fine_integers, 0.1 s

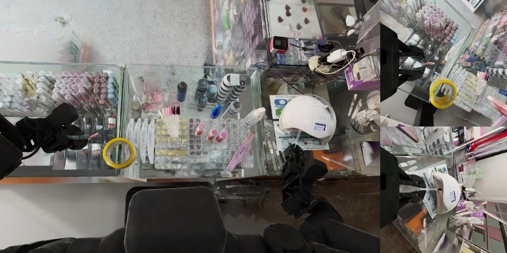R 291 -479 17, 77 -37 -52, -43 -90 1, 8. L 319 308 39, 19 -28 -94, -84 -54 0, 23. Camera 146 3 860, 25 -9 -96, -1 -100 9
29107,-47903,1734,24948,-5666,14027,775,31902,30840,3893,25845,-14099,4552,2307

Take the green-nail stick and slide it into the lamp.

31876,-48890,1645,24879,-5621,14254,0,31891,30822,3896,25847,-14083,4563,2232
